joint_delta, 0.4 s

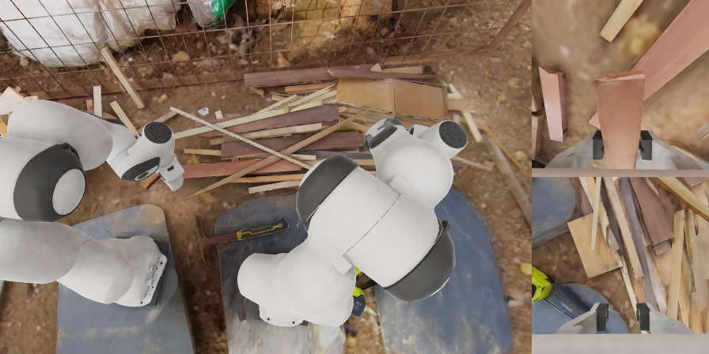R joints -11 12 -28 -140 11 150 -82, 372 -556 180, 0 -1 -100, 98 -17 0, 31. L joints -21 10 14 -163 36 158 45, 293 226 83, -16 29 -94, -67 -73 -11, 34. Camera 80 -170 1098, 22 3 -97, 12 -99 0

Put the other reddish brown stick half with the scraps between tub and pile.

R500500500500500500500501 L556527512569488441649466
